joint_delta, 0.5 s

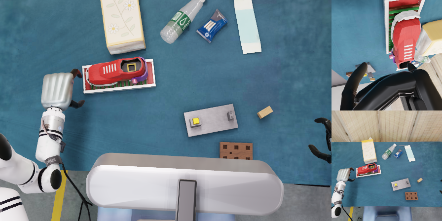R joints -5 -63 16 -92 -96 77 4, 328 -409 213, 39 64 -66, 88 -4 47, 66, tips -28 91 127, -41 143 140, -43 79 92, -54 79 74, -68 84 61. L joints -69 -76 23 -109 21 88 8, 447 267 162, 23 -64 -73, 97 12 21, 66, tips 36 81 129, 53 140 138, 49 78 87, 63 78 74, 72 83 55. Camera 209 1 1117, 19 1 -98, 3 -100 0

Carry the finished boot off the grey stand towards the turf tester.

R500500500500500500500505t500500500i500500500m500500500r500500500 L652496595505672664469507t500500500i500500500r500500500
